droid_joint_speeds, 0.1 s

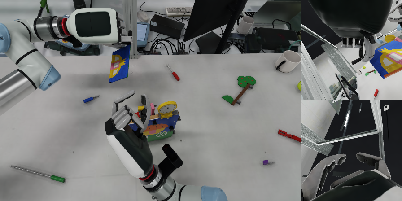R joints 12 -60 99 -132 -64 -283, 473 -13 373, 75 -38 54, 11 88 46, 24, tips 25 108 204, 29 145 204, 11 102 144, -14 105 142, -31 108 141. L joints -57 -142 -61 -57 121 -243, 755 15 298, 35 -68 -64, -24 -73 64, 13, tips -28 104 208, -30 132 208, -15 98 148, 10 103 143, 26 109 141. Camera 189 -13 804, 52 -6 -85, -5 -100 4

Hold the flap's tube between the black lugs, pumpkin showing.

[0.00, 0.00, 0.00, 0.00, 0.00, 0.00, 0.78, 0.000, 0.000, 0.000, 0.000, 0.000, 0.000, 0.000, 0.000, 0.000, 0.000, 0.000, 0.000, 0.000, 0.000, 0.000, 0.09, -0.02, -0.10, -0.49, -0.19, -0.24, 1.00, 0.000, 0.000, 0.000, 0.000, 0.000, 0.000, 0.000, 0.000, 0.000, 0.000, 0.000, 0.000, 0.000, 0.000, 0.000]
